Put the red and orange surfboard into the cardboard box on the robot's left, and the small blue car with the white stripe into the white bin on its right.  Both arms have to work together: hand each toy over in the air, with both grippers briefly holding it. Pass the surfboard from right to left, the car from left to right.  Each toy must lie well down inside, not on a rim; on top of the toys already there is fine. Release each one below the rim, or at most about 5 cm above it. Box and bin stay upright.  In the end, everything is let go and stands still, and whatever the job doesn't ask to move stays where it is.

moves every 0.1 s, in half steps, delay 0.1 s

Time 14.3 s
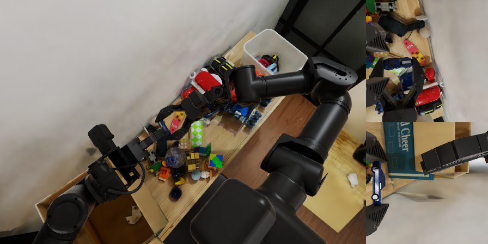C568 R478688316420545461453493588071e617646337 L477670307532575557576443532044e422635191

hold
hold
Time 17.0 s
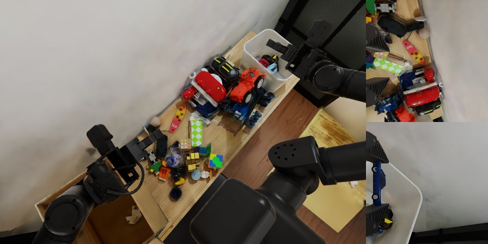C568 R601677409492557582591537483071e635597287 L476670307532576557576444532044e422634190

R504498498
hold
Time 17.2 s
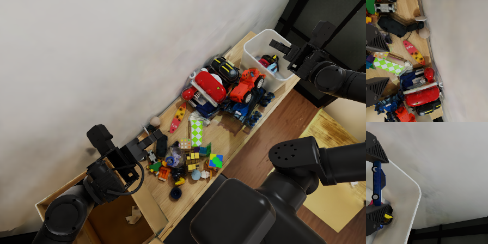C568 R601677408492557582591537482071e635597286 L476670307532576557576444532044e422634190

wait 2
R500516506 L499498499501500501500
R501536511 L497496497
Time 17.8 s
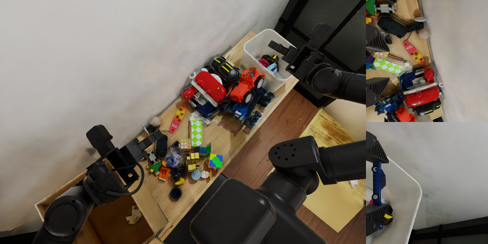C568 R602682411492556582591538483071e636600291 L476670306531576558577444532044e422634190

R508570521 L496492499503502503500
R514566520 L496492499
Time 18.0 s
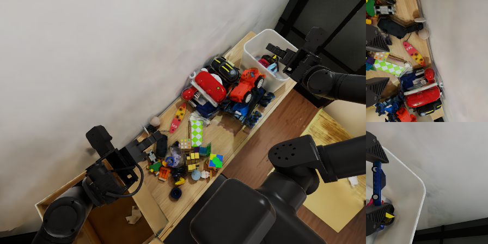C568 R602689413492557582591538483071e636603296 L476669306531576558578445531044e422634189

R517568523 L494490497504502501500e498512493
R517564520 L494490497506502503500e498514493
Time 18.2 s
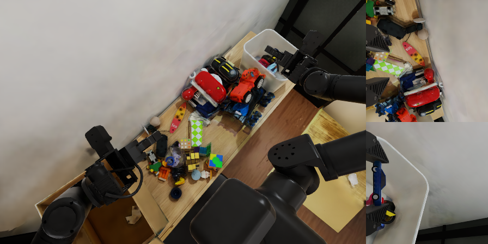C568 R604697416492557582591538483071e636607302 L475668306531575559578445529044e422635189

R514552518 L490492496504502504500
R512542516 L491492492504502504500
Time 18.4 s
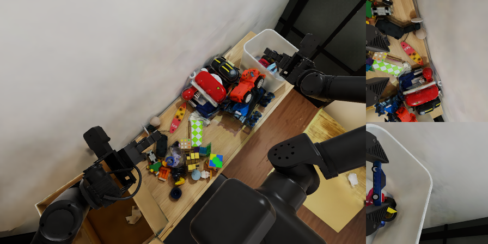C568 R605701418492557582591538483071e636609304 L475668305530575559579446528044e422636188

R506524508499500499525 L488488492507502504500
R503510500499500499525 L490484491509504505500
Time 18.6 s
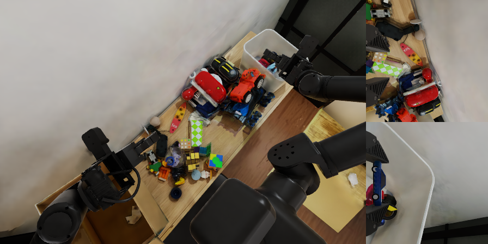C568 R606703419492558581591537482073e636610306 L473667304530574561580446526044e422636186

R500502500500500500521 L490484491507506507500
R500502500500500500509 L488482489507506507500
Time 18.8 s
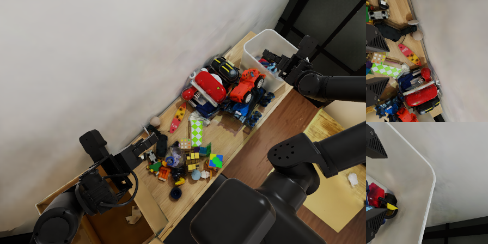C568 R606703419492557581591537482093e636610306 L472666303529573561582448523044e422636185

R497484497 L484480491509504505500
R495466493 L484480491509504505500
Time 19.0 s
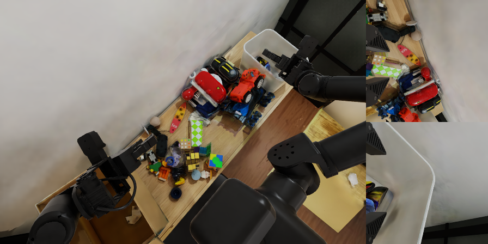C568 R606703418492558581591537482095e636609305 L471664302529572563584449520044e422636183

R491442489501496499500 L487484494507504507500
R486432485501494499500 L488486495506502505500
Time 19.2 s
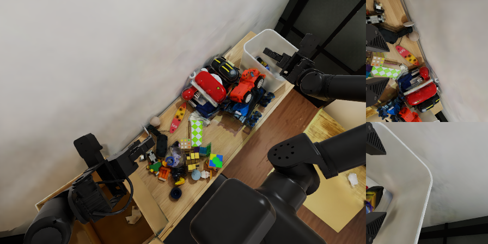C568 R605697417492558581592537483095e636606302 L470663301528571564585451517044e422635181

R488434487504496498500 L491488495506502503500
R480438480507492495500 L493490496506502503500
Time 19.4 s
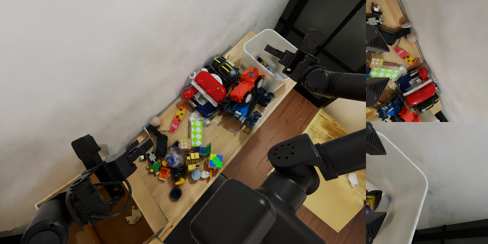C568 R605690416491557582592536485095e636603298 L469662300528570565586451516044e422635180

R471442469507486493500 L493492496503502503500
R471440466508484491500 L496492496503502503500
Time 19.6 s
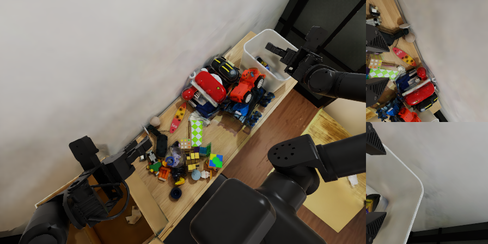C568 R602684413489555583594534490095e635600293 L468661300528570565587452515044e422635179

R483464480505490494500 L496492499
R482466478508490494494 L497492497503502503500
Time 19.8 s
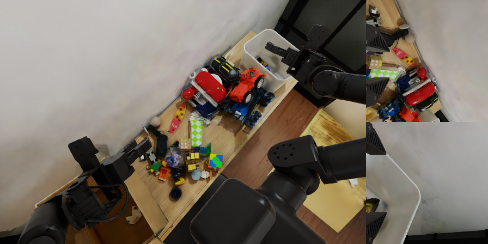C568 R600680411487553584595532495095e634597289 L467661299527570566587452515044e422635179

R471456466509484490494 L497494497
R471446461509482490495 L494492497504502501500
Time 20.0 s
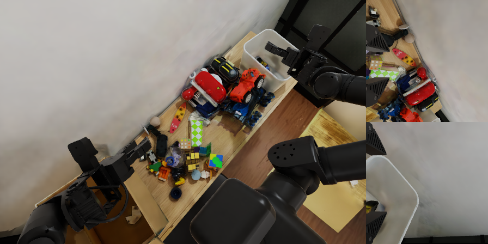C568 R597675407484551585596528501091e633595285 L468660299527570566587453513044e422635179

R482466476505488494500 L496494499
R485472481505490494500 L496496499
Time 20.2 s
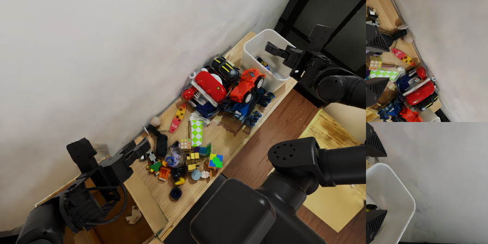C568 R595671404481549585596526506089e632593281 L467660299527569567588453512044e422635178

R479470476507488493500 L499496499
R480468477508490494500 L497496500501500501500
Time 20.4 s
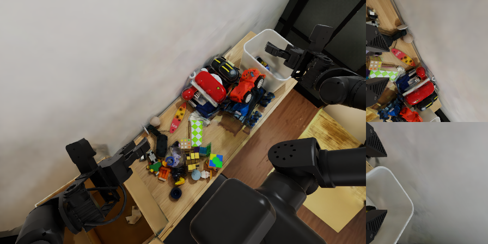C568 R593668402479547585597523511089e631592278 L467660299527569567588454512044e423635178

R485474481504492496500 L497496500
R488480484504492496500 L497496500
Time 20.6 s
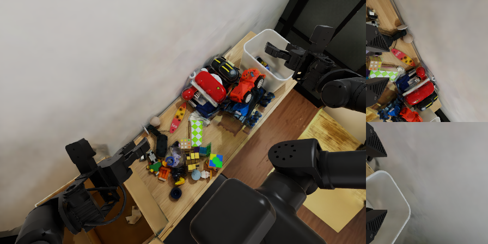C568 R592665400477546586597521514089e631591275 L467660299527569567588454512044e423635178

R492486491503494497500 L499496499
R494490492501496499500 L499496499
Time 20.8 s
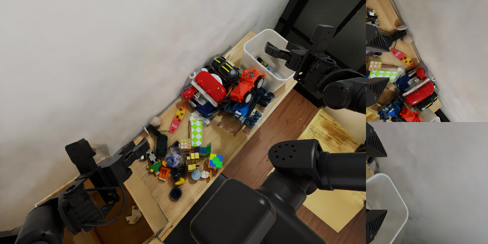C568 R591664399476546586597519517089e630590273 L467659298527569567588454512044e423635178

R494488492 L497496500501502501500
R491490492501496499500
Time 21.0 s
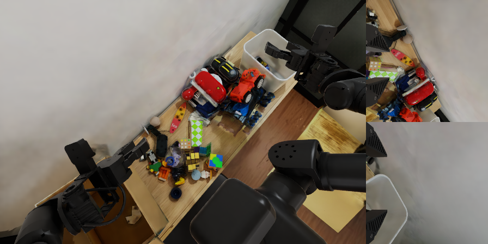C568 R590662398476545586597519518089e630590272 L466659298527569567588454511044e423635177

R493494493e509510487 L499496501
R495494493503496497500e511512488
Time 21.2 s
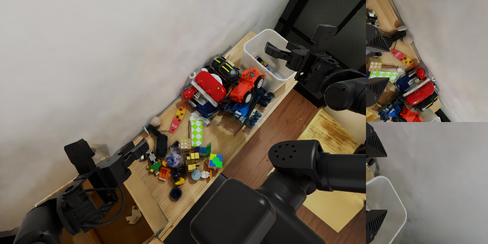C568 R590662397475545586597518519089e630590270 L466659298527569567588454511044e423635177

R494490495 L500496500
R495492493501498499500 L500496500
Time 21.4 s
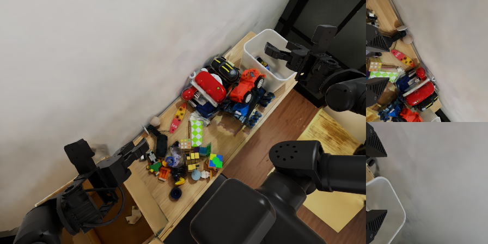C568 R589661397474544586596517520089e631591269 L466659298527569567588454511044e423635177

R496496496 L500496500
hold
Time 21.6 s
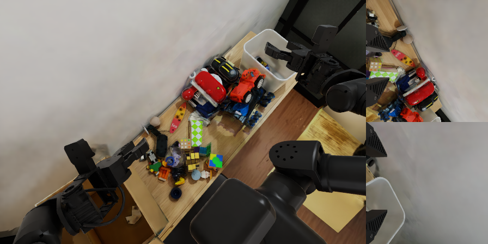C568 R589660397474544586596516521089e630590269 L466659298527569567588455511044e423635177

Re508510497
Re508510497
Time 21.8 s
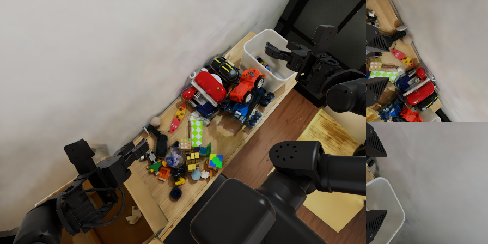C568 R589660396474544586597516521089e631591268 L466659298527569567588454511044e423635177

hold
hold
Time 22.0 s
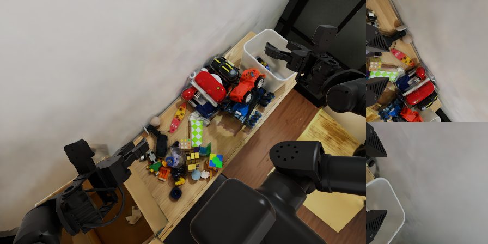C568 R589660396474544586596517521089e631592268 L466659298527569567588454511044e423635177

hold
R493498502500496497500e497498503
R473490506502486489500e489488512
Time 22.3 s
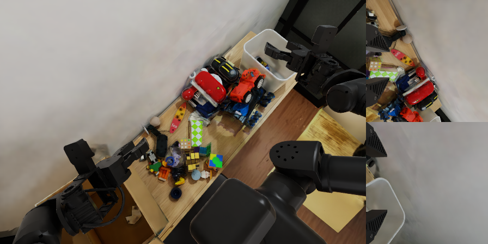C568 R588660397473544586596516522089e631591268 L466659298527569567588454511044e423635177

R444484509506474478500e476474524
R414486509507460466500e463462539
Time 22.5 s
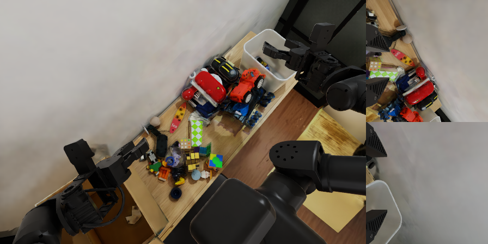C568 R583658397469544584595508531089e629589271 L466659298527569567588454511044e423635177

R386496505507448456500e449454551
R362510495506440449500e436452563
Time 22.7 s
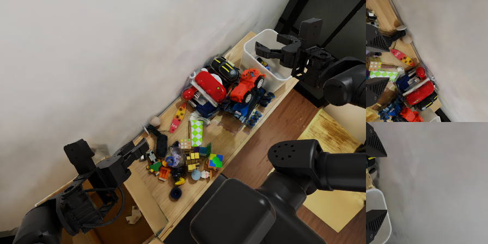C568 R571656398461547579587492548089e624585275 L466659298527569567588454511044e423635177

R346534477501430442500e425452572
R339558461499422438500e412458580
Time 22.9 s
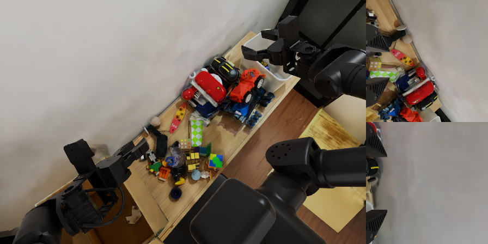C568 R555659396452555568569475568089e617580282 L466659298527569567588454511044e423635177

R344584444496418435500e404466589
R356610427492416434500e398478594
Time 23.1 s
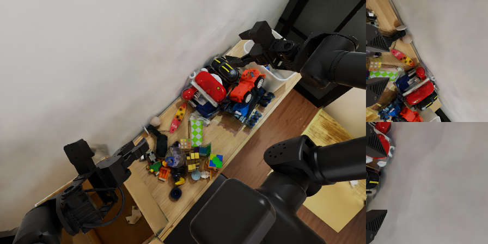C568 R539667390449568553538463585089e608577291 L466659298527569567588454511044e423635177

R372622415491416435500e393492595
R394630405488416438500e392506594
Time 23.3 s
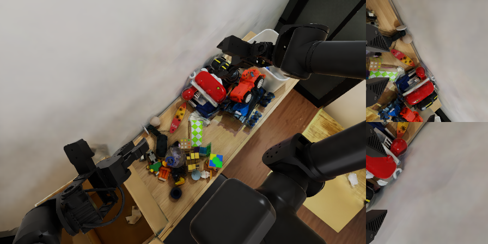C568 R523682379455584531491462592089e595576302 L466659298527569567588454511044e423635177

R412628403488420441500e395520591
R430624408489424447500e400532585
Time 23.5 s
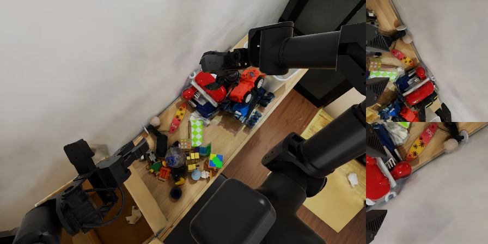C568 R515695370467593516457470585089e585578311 L466659298527569567588454511044e423635177

R440614411490430454500e408542579
R452602422492438461500e418550571
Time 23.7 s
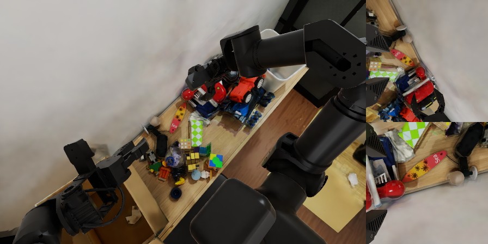C568 R511703363477597509438479576089e578581317 L466659298527569567588454511044e423635177

R455588430491444468500e427554561
R460574443494452473500e436554553
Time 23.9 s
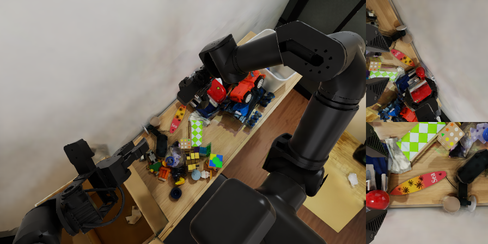C568 R506713355491600502419491558089e569587324 L466659298527569567588454511044e423635177

R468562452496462480500e449550543
R471548461496470486500e461542532
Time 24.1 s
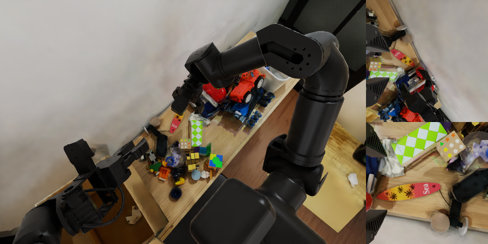C568 R503718352496600501413496549089e565591327 L466659298527569567588454511044e423635177

R480536471498480490500e472534523
R488522481497490495500e484522515
